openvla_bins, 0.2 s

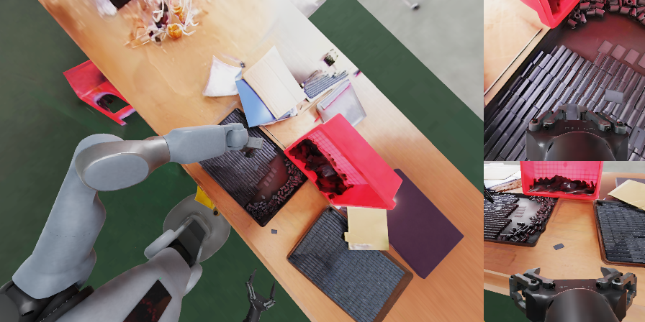R 112 541 676, 43 -61 66, 83 56 -3, 103. L 74 -44 807, 33 16 93, -21 97 -10, 20. Camera 829, 1 -10 -100

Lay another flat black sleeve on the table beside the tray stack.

128 128 128 128 128 128 255 128 128 126 128 128 127 33
